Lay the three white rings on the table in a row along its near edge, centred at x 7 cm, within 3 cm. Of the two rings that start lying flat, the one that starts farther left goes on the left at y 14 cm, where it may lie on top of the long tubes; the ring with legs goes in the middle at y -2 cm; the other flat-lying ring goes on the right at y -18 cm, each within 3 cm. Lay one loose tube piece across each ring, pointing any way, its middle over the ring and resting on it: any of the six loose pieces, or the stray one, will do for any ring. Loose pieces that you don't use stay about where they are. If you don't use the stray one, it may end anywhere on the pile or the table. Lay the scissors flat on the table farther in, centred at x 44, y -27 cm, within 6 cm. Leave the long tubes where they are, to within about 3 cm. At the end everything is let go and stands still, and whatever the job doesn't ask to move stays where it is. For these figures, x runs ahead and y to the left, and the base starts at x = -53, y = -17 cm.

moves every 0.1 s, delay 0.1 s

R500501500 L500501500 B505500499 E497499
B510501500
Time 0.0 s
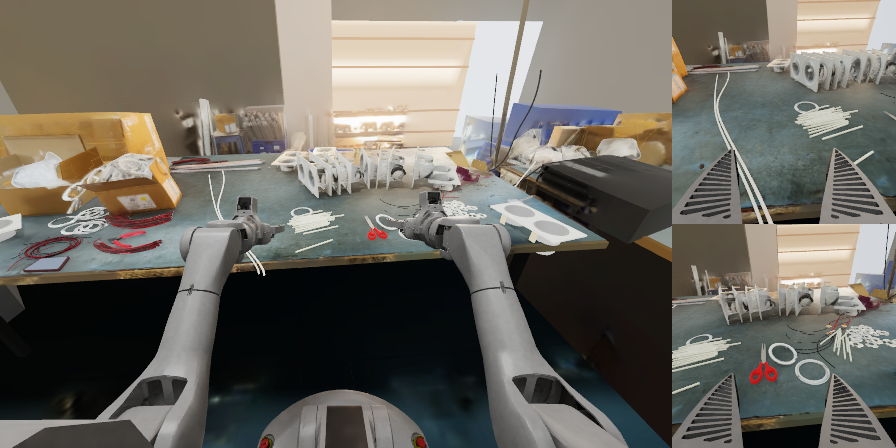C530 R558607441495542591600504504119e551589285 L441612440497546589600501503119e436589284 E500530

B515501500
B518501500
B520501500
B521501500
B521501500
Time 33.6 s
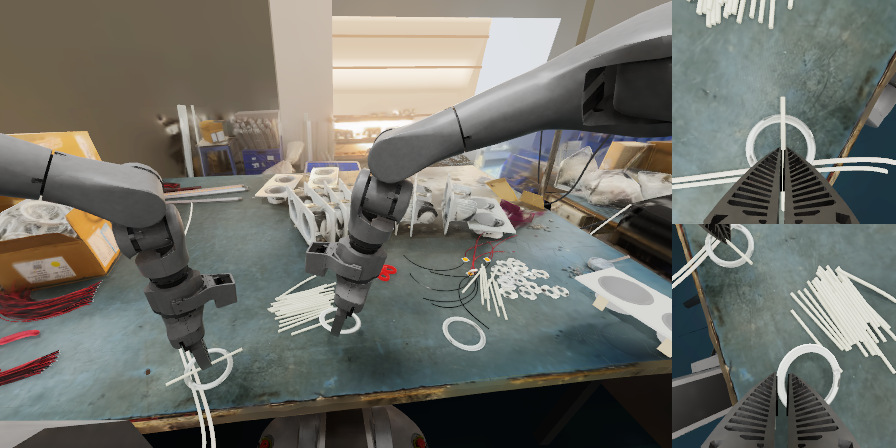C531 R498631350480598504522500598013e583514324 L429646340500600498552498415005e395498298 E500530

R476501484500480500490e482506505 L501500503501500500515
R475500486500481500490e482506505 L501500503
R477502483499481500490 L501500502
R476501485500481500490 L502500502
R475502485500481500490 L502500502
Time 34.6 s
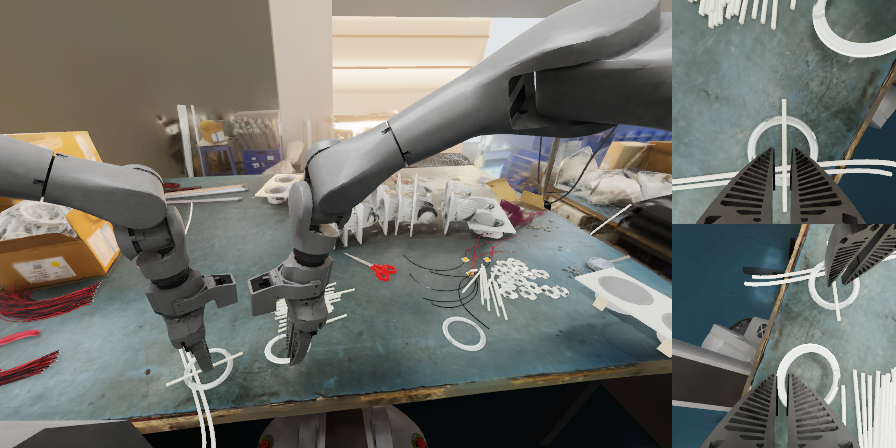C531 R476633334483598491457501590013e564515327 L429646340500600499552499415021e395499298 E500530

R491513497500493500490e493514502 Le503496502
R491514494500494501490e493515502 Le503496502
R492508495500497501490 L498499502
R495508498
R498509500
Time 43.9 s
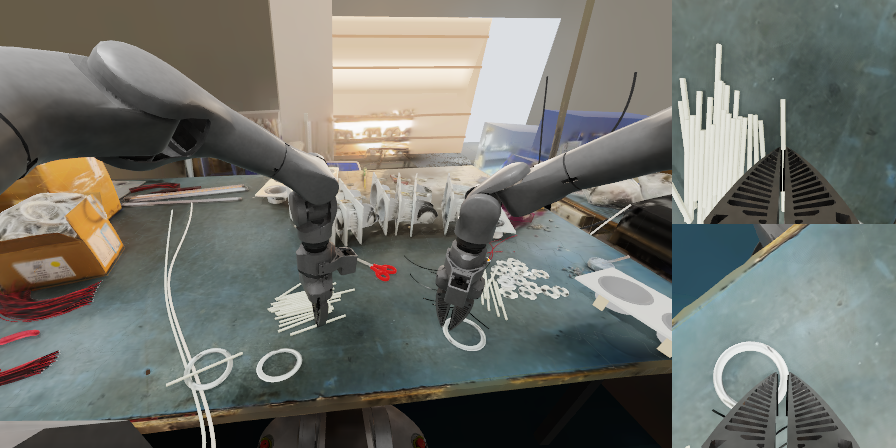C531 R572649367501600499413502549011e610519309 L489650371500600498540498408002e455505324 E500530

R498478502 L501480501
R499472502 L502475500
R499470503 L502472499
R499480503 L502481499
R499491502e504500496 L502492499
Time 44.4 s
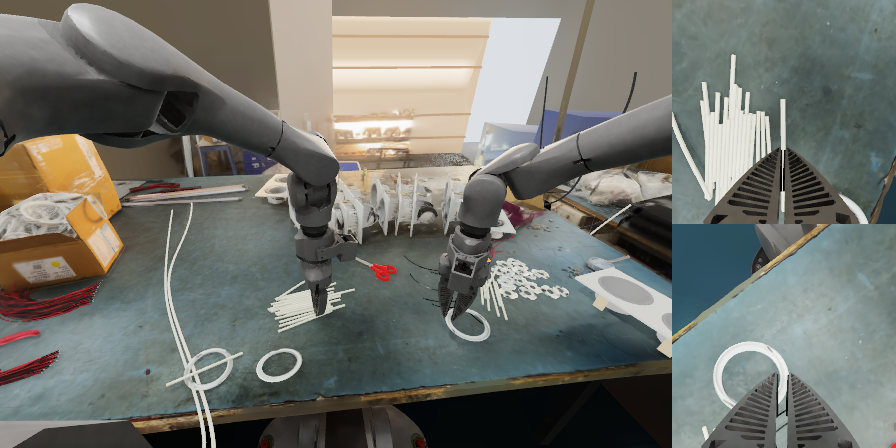C531 R571639367501600499413502549011e611515307 L489640371500600499539499408002e454499323 E500530

R499497501e503503497 L502499498
L502499497
L502499497
L502500499
hold
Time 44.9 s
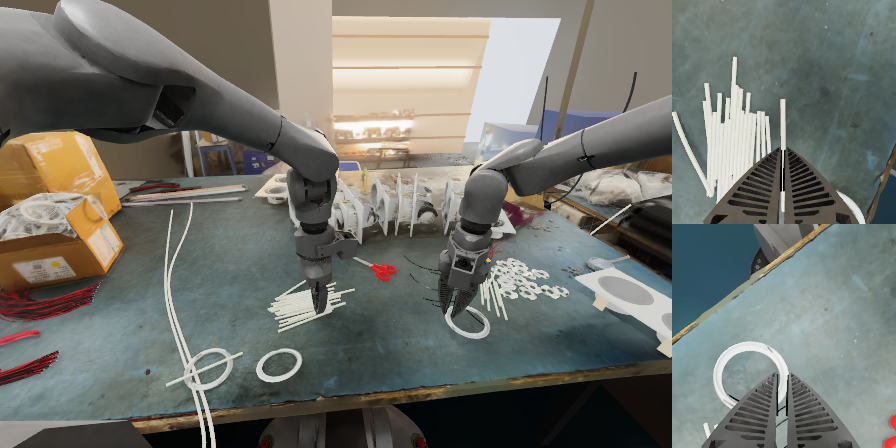C531 R571638367501600499413501550011e612515306 L489639371500600498540499408002e453498323 E500530

hold
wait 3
L494497491500501500498
L488494482500502500498
L483492478501503500498
L482492478501503500498
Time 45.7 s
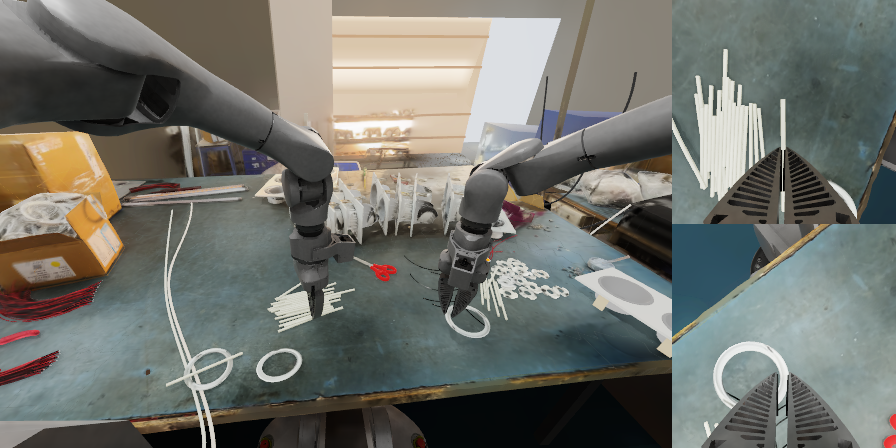C531 R571638368501600499413501550011e612515306 L486638366500600498538498407002e449495322 E500530

L482494477500503500498
L483495477501503500498
L483497477501503499498
L483498476
R490500497500507500490 L483500478501503499498
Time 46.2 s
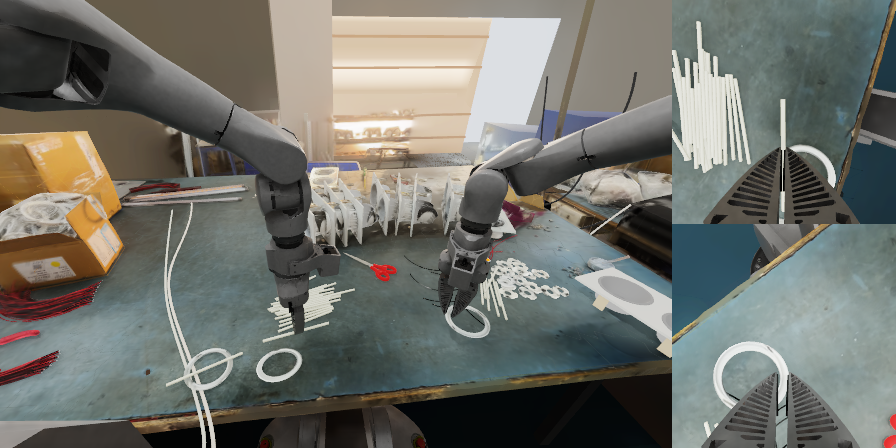C531 R571638368501600499413501550011e612515306 L477636353499600498533499405002e436489318 E500530

R480500494500514500490 L484501477500503499498
R473499493500517501490 L486507480500502499498e475506496
R472498494501518500490 L488513483501502500498e477511498
R472499494501519500490 L490517487
R472499493500519500490 L494517493
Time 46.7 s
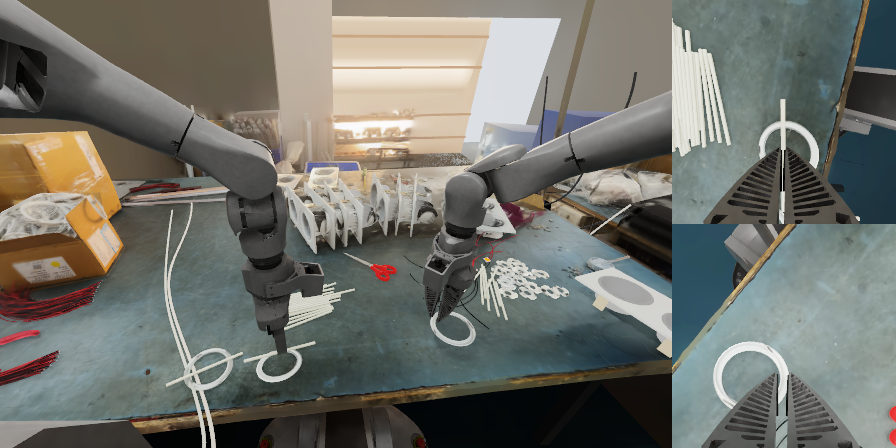C531 R560638365500600499429501571011e610515308 L470639342499600499529499404002e426490316 E500530

R473500492500518500490 L497514498
R473501491500518499490 L501511499
R473501490499519499490 L501506501501500499521
R474502490499519499490e486511512 L501503502501500499521
R475503490500518499490e486514512 L501502502501500499515
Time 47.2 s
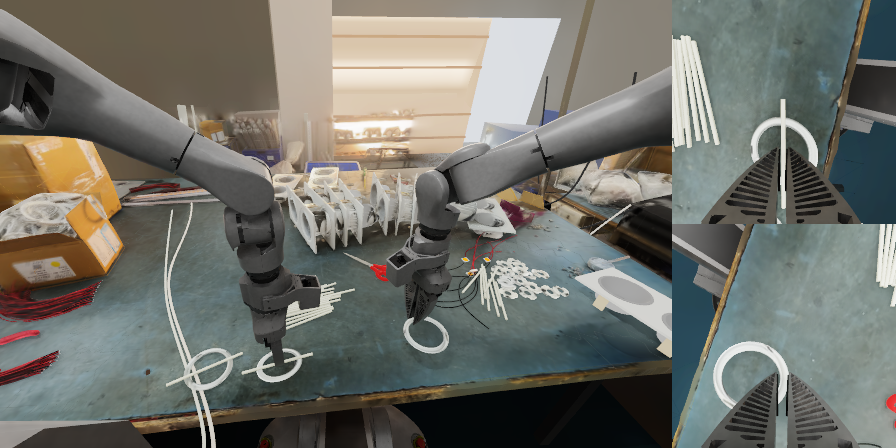C531 R545637362500600500458500591011e604515313 L469644341499600498529499404014e425493317 E500530

R475505487499518500490 L500502501
R475505487499518499490 L499491501
R475504488499519499490 L499481501
R476505488499519499490 L491475501
R477505488499518499490 L484475500
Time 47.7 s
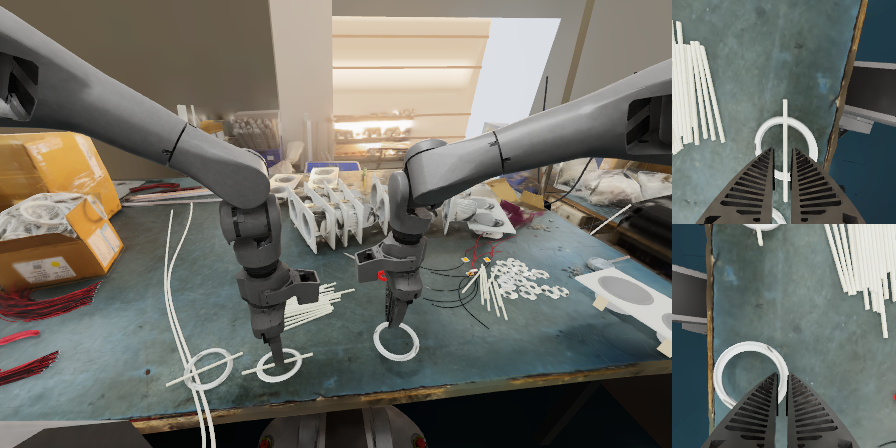C531 R530636359499600501490499600011e595523319 L468640341500600499528499404022e423491315 E500530

R477507486498518499490 L477482501
R477508486498519499490 L474489500
R478511485498519499490e471519509 L473494499
R480515484497517498490e473506508 L474497499
R485507496500511499490 L485498500
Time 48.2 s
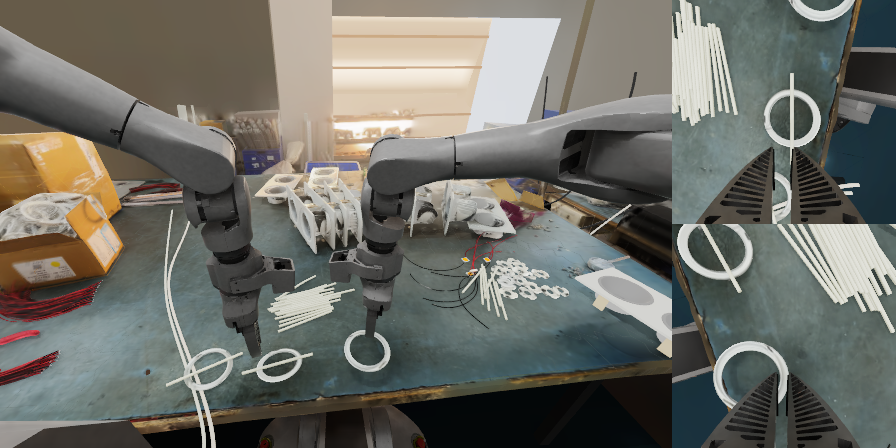C531 R517639353499600498527502596011e583534324 L455633341500600499528499404022e414486308 E500530

R488508500501507499490 L496498500
R489512495500506500490e489496503
R489512494499505500490e490490504
R492503503
R495504503
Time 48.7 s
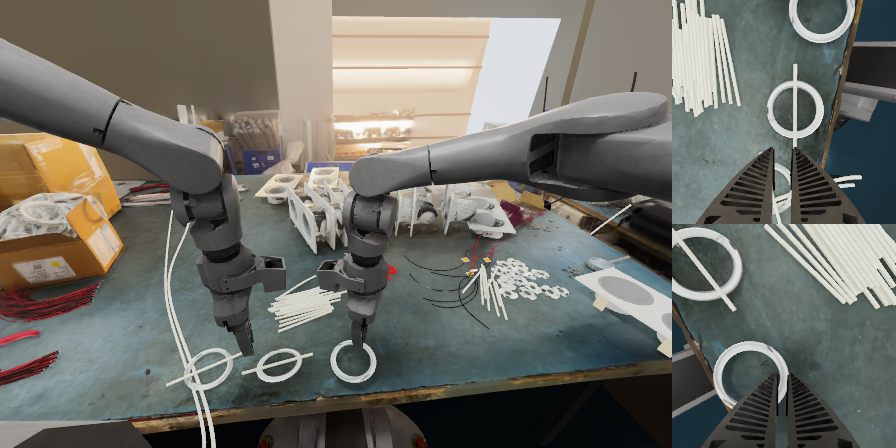C531 R512644352499600499536501593011e577534325 L454633341500600499529499404022e411486306 E500530

R499507500
R500509499e496485502
R500509498e495481503
R495499504
R497501502
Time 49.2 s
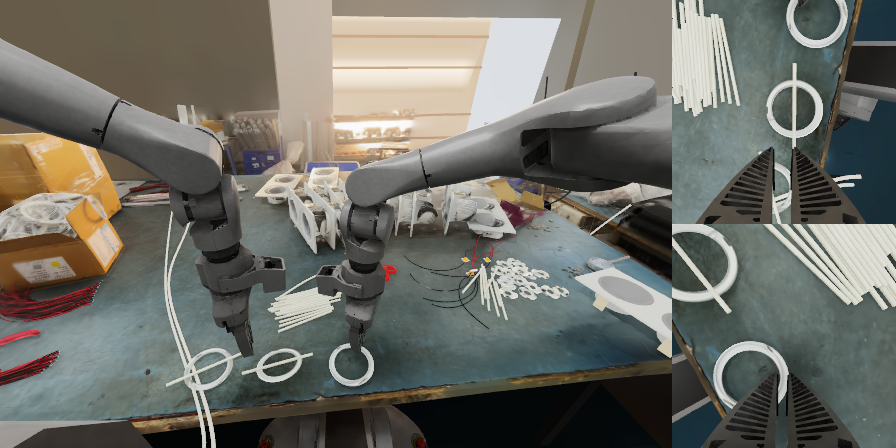C531 R512647352499600499537501593011e575530326 L454633341500600499529499404022e411486306 E500530

R500505499
R501505499e496488501
R502504499500500499520e495485502
R498497502501500500520
R499498501501500500517
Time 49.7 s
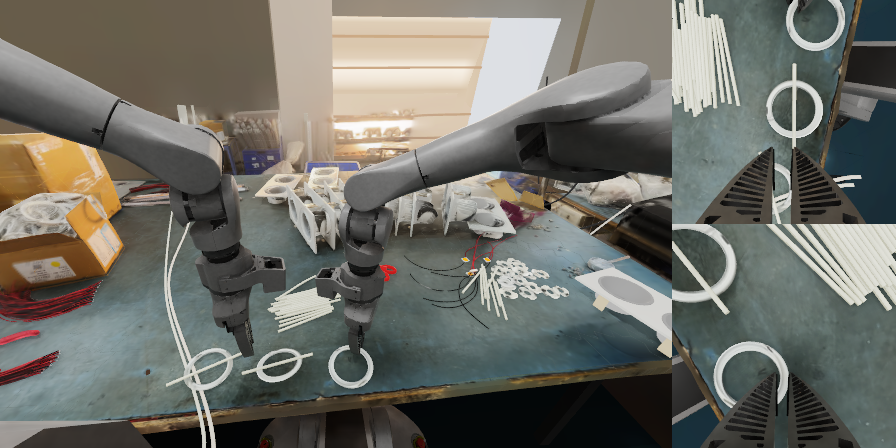C531 R511649352499600499537501593027e574527326 L454633341500600499529499404022e411486306 E500530

hold
hold
hold
hold
hold
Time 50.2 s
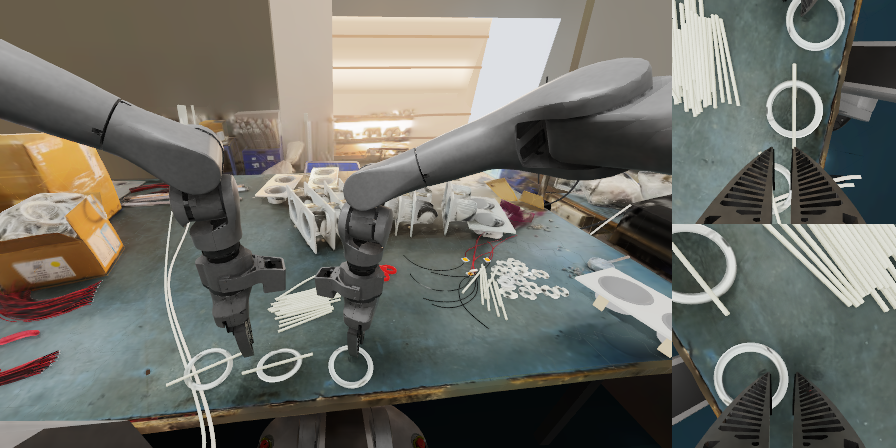C531 R511649352500600500537500593030e574526326 L454633341500600499529499404022e411486306 E500530

hold
R501488500
R501475500
R508467501
R513465501
R512473500e510470496
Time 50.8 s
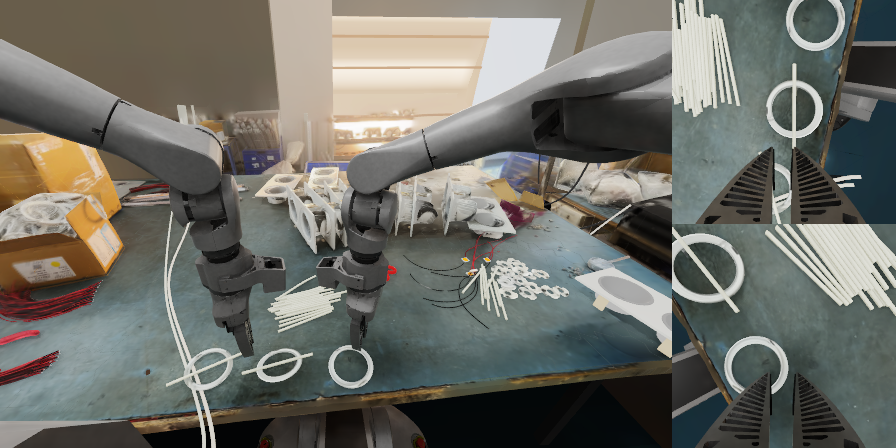C531 R514638351500600500537500593030e577519325 L454633341500600499529499404022e412486307 E500530

R514477499500500500509e512470494 L505502509500498500500
R519475500501499500509 L510504518500497500500
R523477499501500501532 L513506525500496501500
R528481499500500500529 L513507525499495501500
R529482498500500500540e521478487 L512509525499495500500
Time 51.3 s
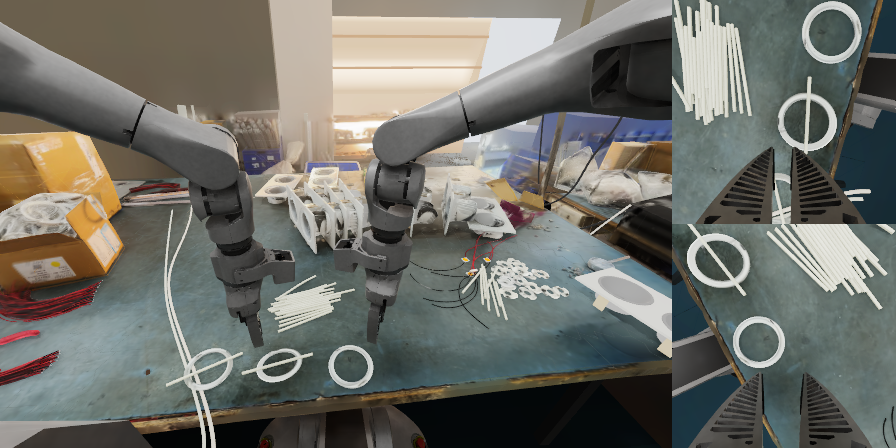C531 R522628349499600499536501593057e585509322 L458634348500600499533499406022e417488310 E500530

R529482498501500500529e520475485 L512509524499495500500
R525479502502500500540 L514511523500495500500
R523482500501500500530 L513512521500495500500
R517489500500500500516 L508509514500497501500
R508495501 L506510510500498501500
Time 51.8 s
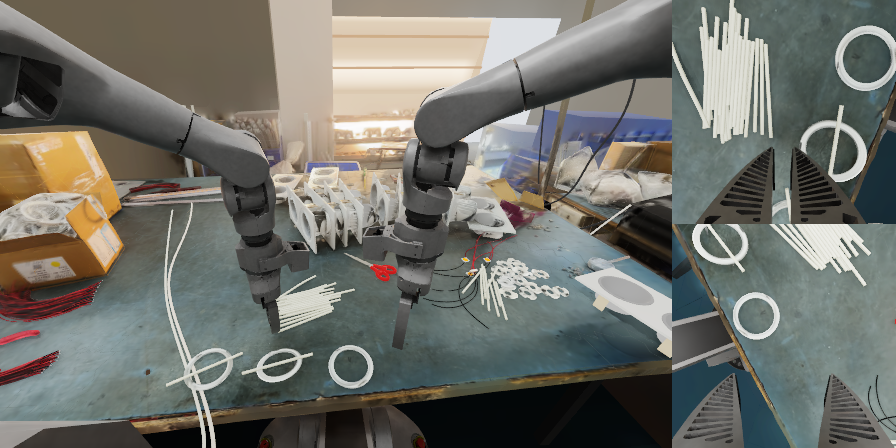C531 R535620347499600499536501593118e595500315 L464639360500600499541499409022e427493318 E500530

R504499501e497488497 L506511509500497500500
R503500501e495486498 L505511509
R497497503 L504508507
R498499501 L504508504
L503507503
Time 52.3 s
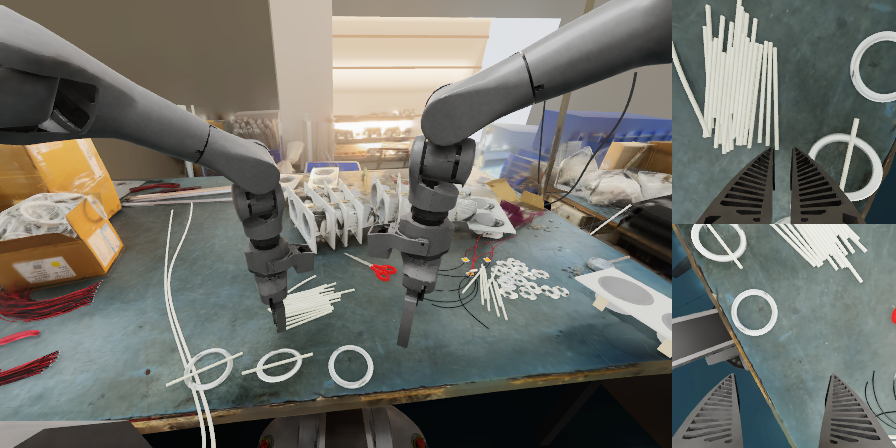C531 R536620348499600499536501593118e595497314 L465643363500600499543499410022e430497320 E500530

L502507503
Re496492499 L502507504
Re495491499 L501505504
R499498502 L501504503
L501506502
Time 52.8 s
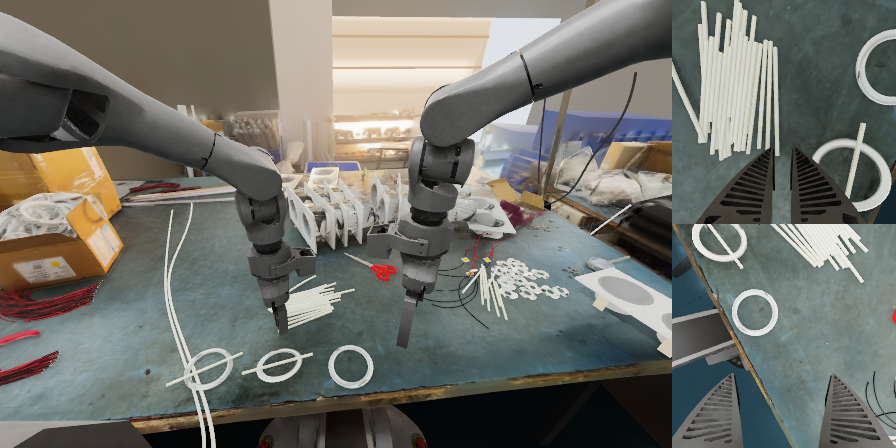C531 R536620348499600499536501593118e594495314 L466646364500600499543499410022e431499321 E500530

L501505501
L500502502
L500501503
L500501503
L500500502
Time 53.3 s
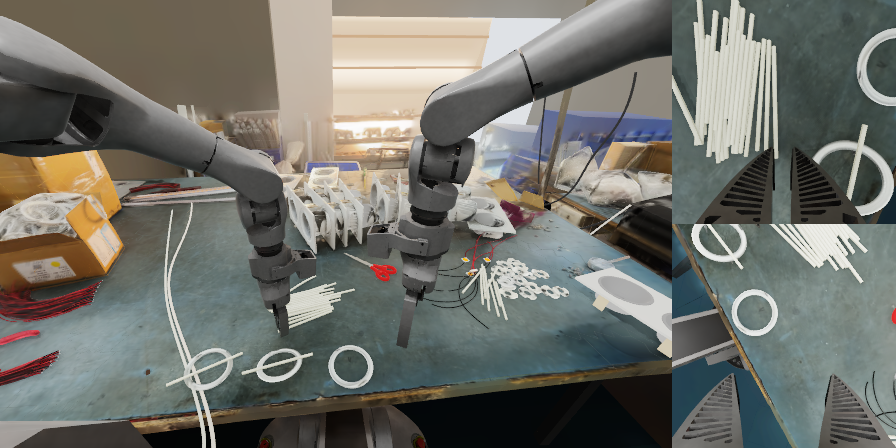C531 R536620348499600499536501593118e594495314 L466648364500600498543499410022e432500322 E500530

L499500502
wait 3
L500501501
L500502502
L500503501
L500503500
L500503500
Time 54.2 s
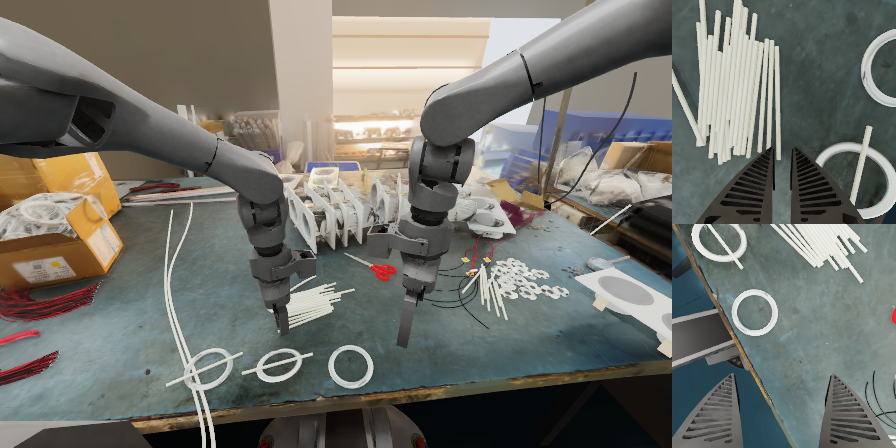C531 R536620348499600499536501593118e594495314 L466648365500600499543499410022e432501322 E500530

L499503500
L499503499
L500503499
L500503500499499500494
L500503500500499500493
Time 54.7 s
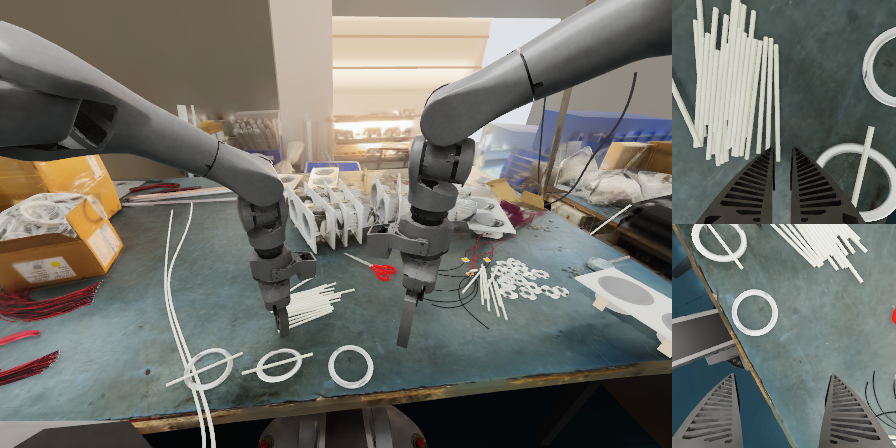C531 R536620348499600499536501593118e594495314 L466649365500600499544499410021e432501322 E500530

L500503498500500500490
L501503497499500500494
L501502497499500500488
L501501498499500500490
L501501498
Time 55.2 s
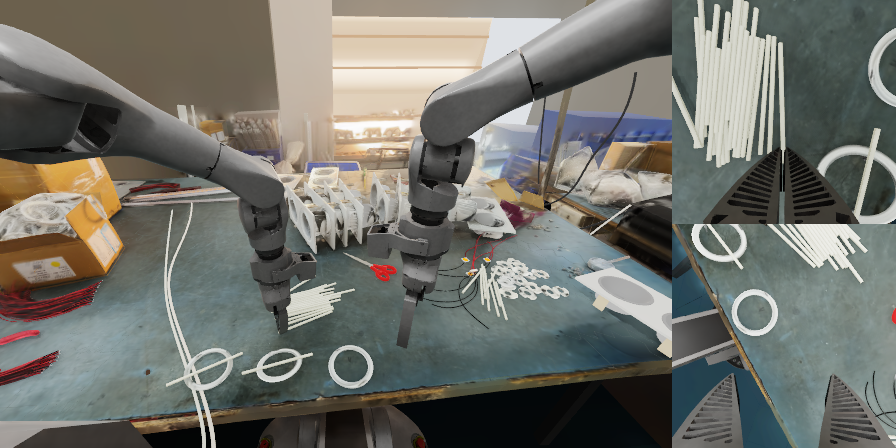C531 R536620348499600499536501593118e594495314 L466650365500600499544500410002e433502322 E500530

L500501498
L500501497
L500497498
L500494499
L500487498
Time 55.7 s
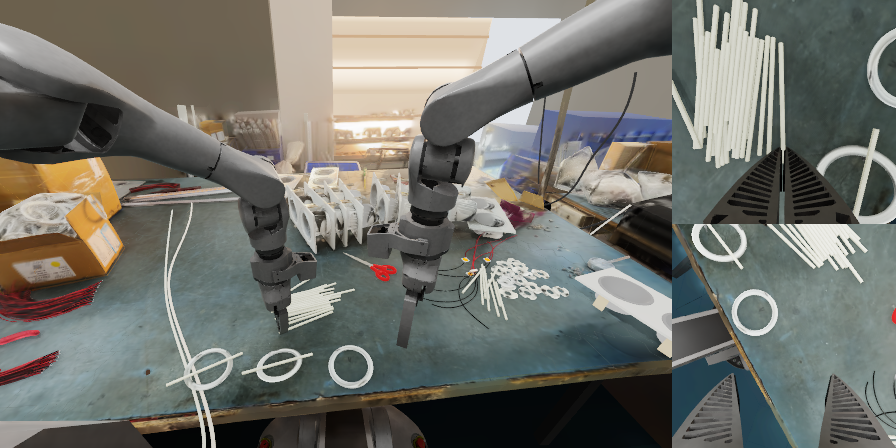C531 R536620348499600499536501593118e594495314 L466650365500600499544499410002e433502322 E500530

L499481498
L500475498
L500471499
L500481499
L500493499
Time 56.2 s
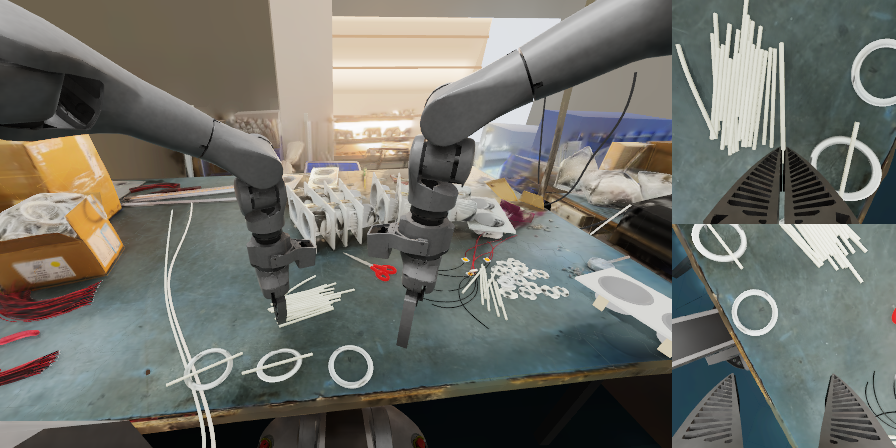C531 R536620348499600499536501593118e594495314 L466640365500600499544499410002e432496320 E500530

L500499497
L500499497
L500499497
hold
hold
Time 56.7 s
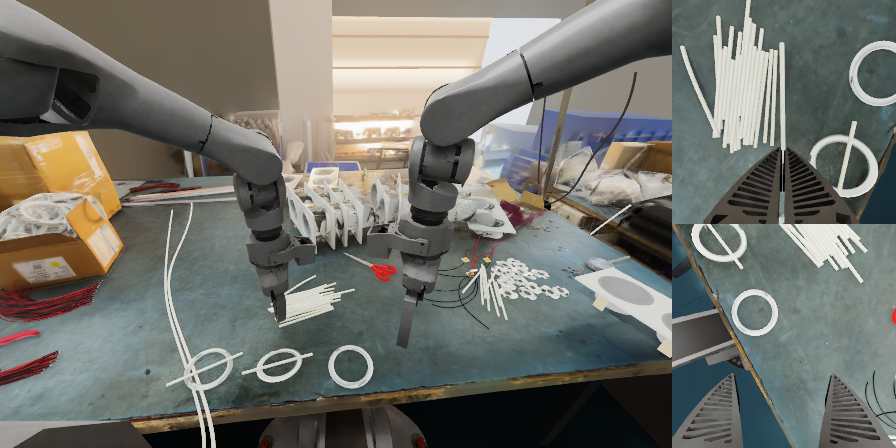C531 R536620348499600499536501593118e594495314 L466639365500600499544499410002e431495320 E500530

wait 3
L508500492
L515500484500499500498
L517501481501498500498
L518502479
L518502478500499501498
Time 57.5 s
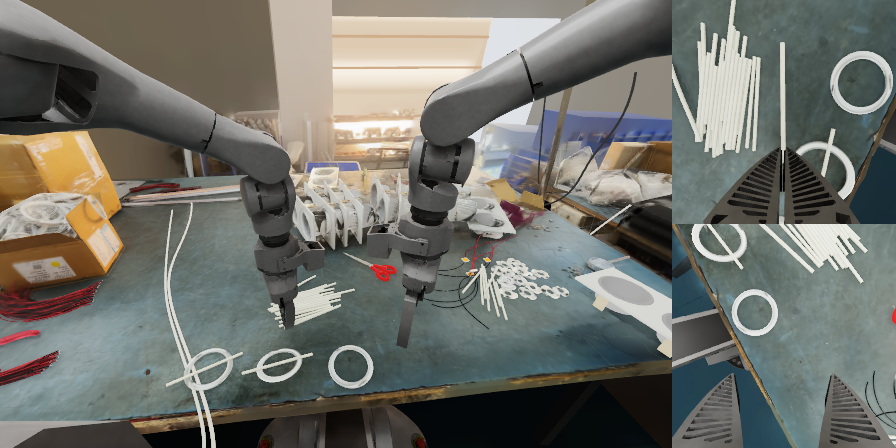C531 R536620348499600499536501593118e594495314 L472639358501600499546499411002e432494319 E500530

L519502478500499501498
L519501479500499501498
L520501480501499500498
L522501481501499500498
L522501481501499500498
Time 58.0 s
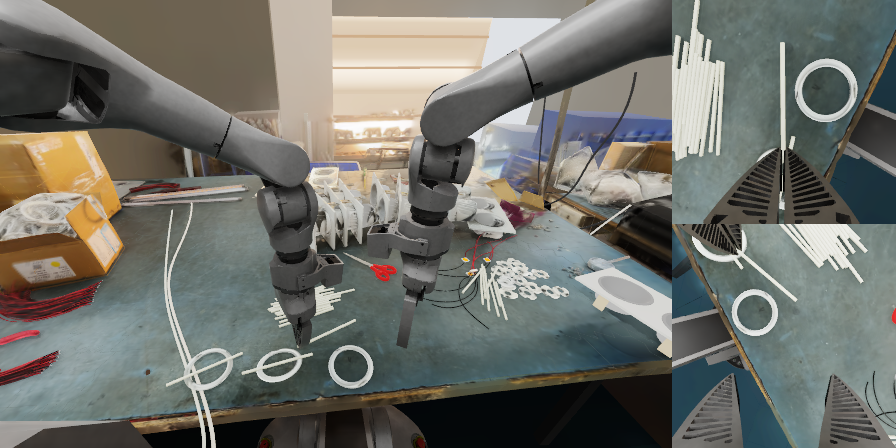C531 R536620348499600499536501593118e594495314 L482639346500600498549498413002e435494320 E500530

L522503482501499500498
L522505481501498499498
L520510483
L517515485
L510518491
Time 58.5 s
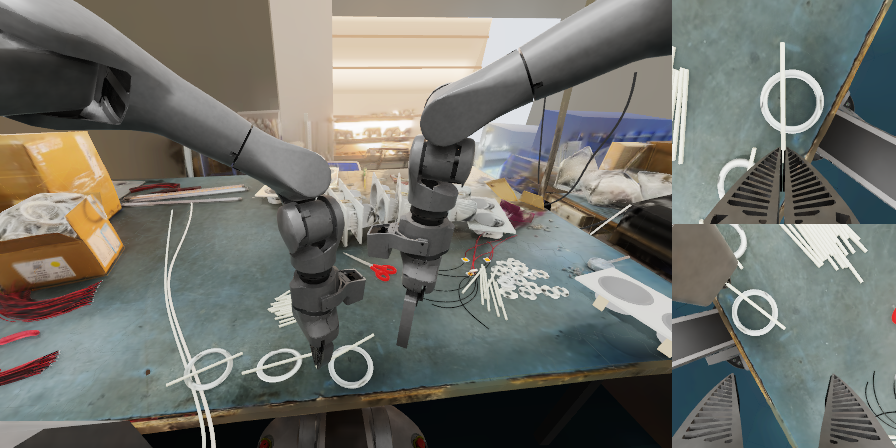C531 R536620348499600499536501593118e594495314 L492641336501600498552498414002e440494321 E500530

L505519495
L502515500
L501511504
L500507505501499501521
L499504505501499501521
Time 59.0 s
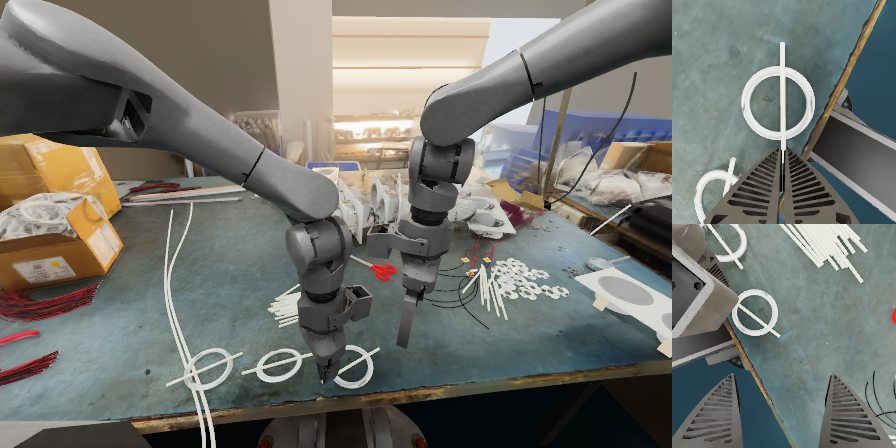C531 R536620348499600499536501593118e594495314 L494647332500600497551498414005e443498323 E500530

L500502504501500500515e497504501
L499502504e496504501
L497489503
L496476503
L490467501
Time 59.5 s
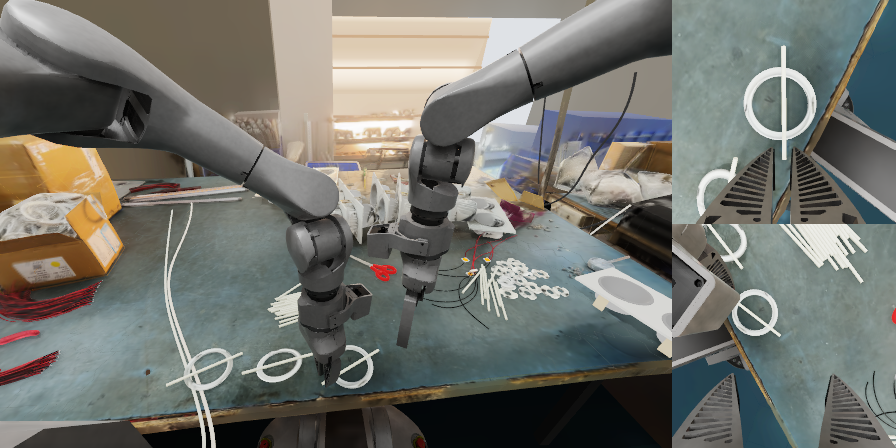C531 R536620348499600499536501593118e594495314 L494645333500600498552498414021e442497322 E500530

L482465500
L478470498501500500510
L478475497501500500510
L476480496500499500535e470491488
L475482496500499500531e468494487
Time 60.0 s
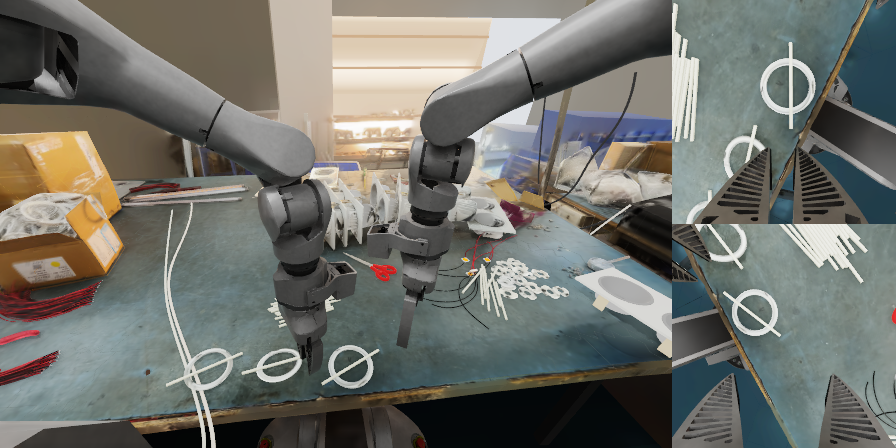C531 R536620348499600499536501593118e594495314 L485631331500600499551499414037e432487316 E500530

L474483496500500500540
L474483497501500500532
L473484497501500500540
L474484497501500499534
L484490498500500499520
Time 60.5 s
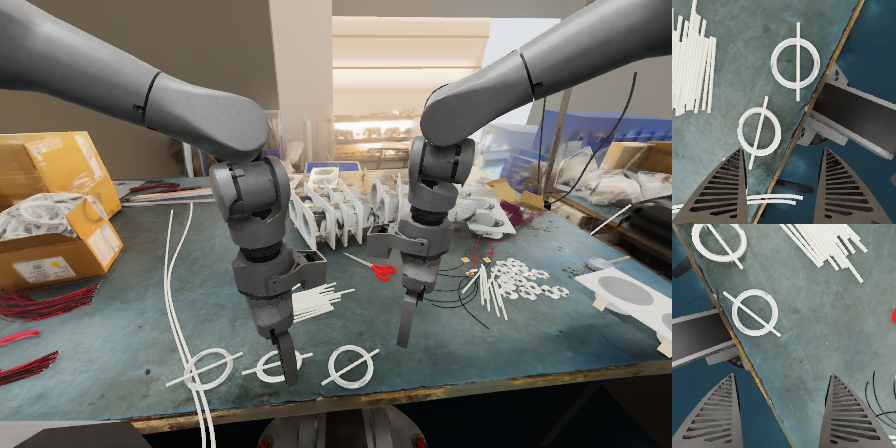C531 R536620348499600499536501593118e594495314 L472623328500600499551499414106e419483309 E500530

L495496500500500500506
hold
hold
L499500502
L499501502
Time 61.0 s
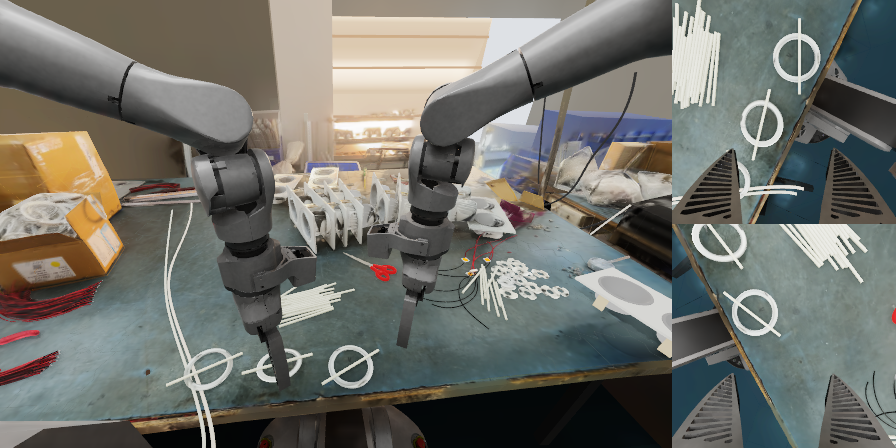C531 R536620348499600499536501593118e594495314 L470621328500600498551499414118e415483306 E500530

hold
hold
L499500502
hold
hold
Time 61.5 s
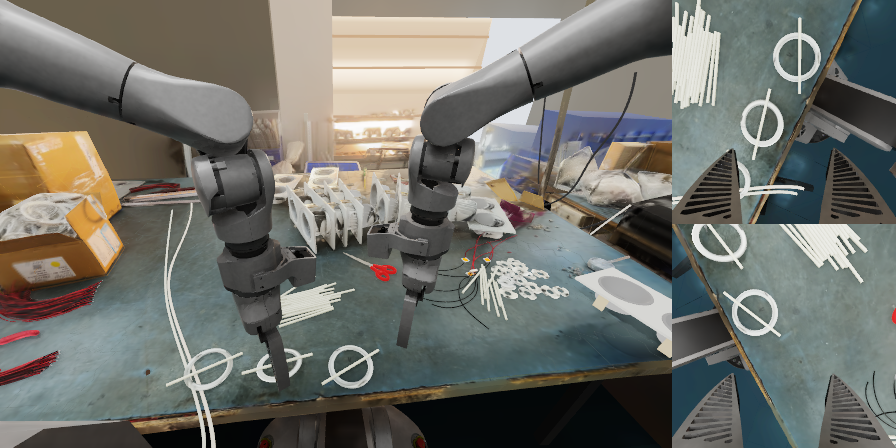C531 R536620348499600499536501593118e594495314 L469621328500600498551499414118e415483306 E500530

hold
hold
hold
hold
hold
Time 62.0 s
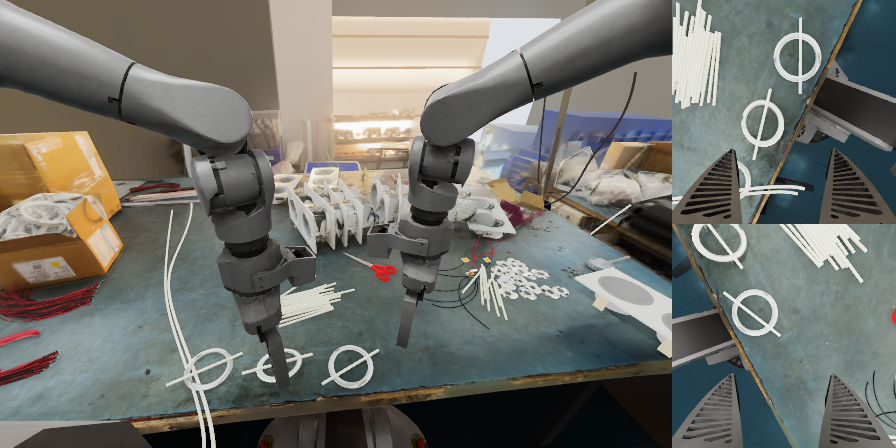C531 R536620348499600499536501593118e594495314 L469621328500600499551499414118e414483306 E500530

done
